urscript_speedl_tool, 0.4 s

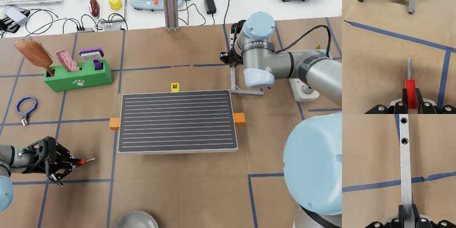R 208 746 548, 0 95 30, 99 3 -11, 14. L -378 759 158, 48 87 12, 30 -3 -95, 13. Camera 813, -5 91 41, 100 6 0

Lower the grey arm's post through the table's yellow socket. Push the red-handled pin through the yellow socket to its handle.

speedl(in_tool([-0.035, -0.110, -0.234, 0.31, -0.56, 0.66]), a=5) # right
rq_move(255) # right
speedl(in_tool([0.174, -0.197, -0.074, -0.49, -0.08, -0.08]), a=5) # left
rq_move(255) # left
